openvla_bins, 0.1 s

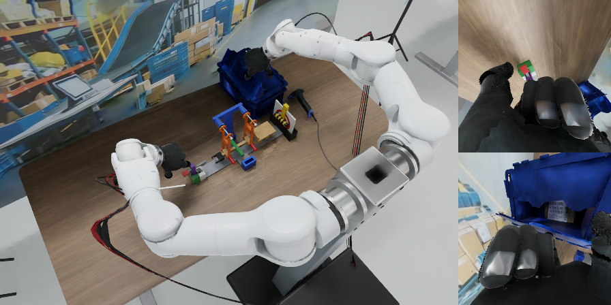R 126 -339 1350, 29 32 90, 95 0 -31, 68, tips -40 -101 194, -33 -191 195, -19 -128 102, 4 -122 105, 16 -120 95. L -201 59 1190, -6 59 81, 65 -59 48, 42, tips -25 108 196, -25 165 199, -21 118 118, -1 114 120, 10 115 110. Camera 1187, 0 -53 -85

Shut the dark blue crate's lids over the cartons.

132 130 137 128 128 128 191 128 128 128 128 128 128 128 128 128 128 128 128 128 128 128 128 128 128 128 128 128 120 128 128 128 128 128 128 128 128 128 128 128 128 128 128 128
